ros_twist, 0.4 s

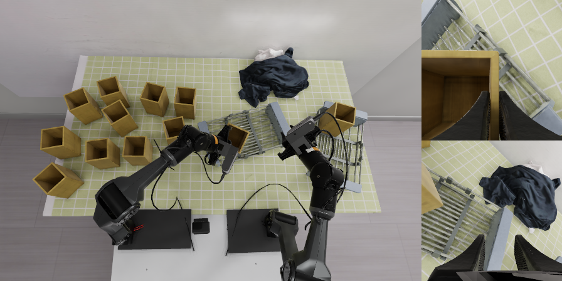R 281 -301 289, 79 11 -61, 47 -75 47, 30. L 262 -113 194, 13 -57 -81, -80 43 -43, 6. Camera 3 0 982, 35 -5 -94, -4 -100 4

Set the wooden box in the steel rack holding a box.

right_twist: {linear: {x: -0.021, y: 0.082, z: -0.002}, angular: {x: -0.12, y: -0.10, z: 0.32}}
right_gripper: {position: 0.030}
left_twist: {linear: {x: 0.015, y: -0.064, z: -0.017}, angular: {x: 0.01, y: -0.16, z: -0.27}}
left_gripper: {position: 0.000}
